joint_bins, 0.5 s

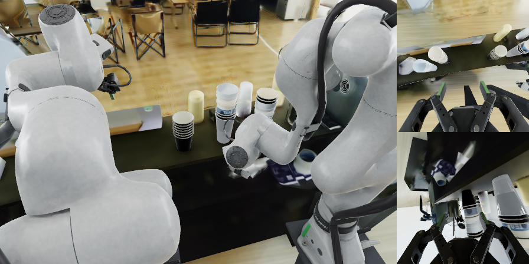R joints 9 0 34 -162 -90 122 -9, 379 -196 434, 70 -50 -50, 65 75 15, 90. L joints 5 -63 7 -160 2 126 11, 349 360 718, 48 -1 -88, -1 -100 0, 91. Camera -462 205 1209, 76 -15 -63, -18 -98 1

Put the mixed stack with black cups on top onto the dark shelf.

111 167 102 143 49 118 124 254 128 128 128 128 128 128 128 254
